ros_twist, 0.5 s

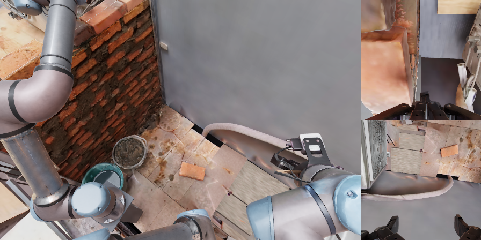R 368 -293 1024, 48 0 -88, 0 100 0, 88. L 655 720 1051, 64 -6 -77, 10 100 0, 0. Camera 77 -87 1588, 41 24 -88, 50 -87 0

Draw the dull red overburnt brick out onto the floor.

right_twist: {linear: {x: 0.000, y: 0.000, z: 0.000}, angular: {x: 0.00, y: 0.00, z: 0.00}}
right_gripper: {position: 0.088}
left_twist: {linear: {x: -0.006, y: -0.055, z: -0.008}, angular: {x: 0.00, y: 0.00, z: 0.00}}
left_gripper: {position: 0.000}
